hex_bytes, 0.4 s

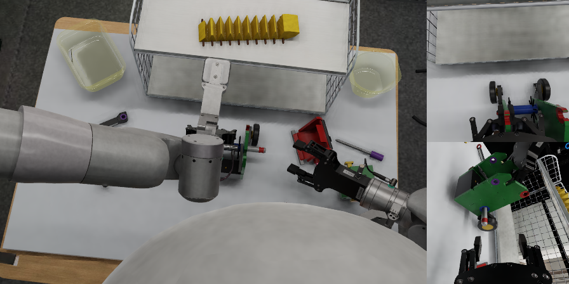R 164 933 279, -83 22 51, 7 -87 49, 56. L -2 910 329, 6 85 53, 99 0 -11, 6. Camera 1021, 0 95 32, 100 0 0

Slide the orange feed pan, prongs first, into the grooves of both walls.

8008008008008008003467DF7FC85B800800800FFF
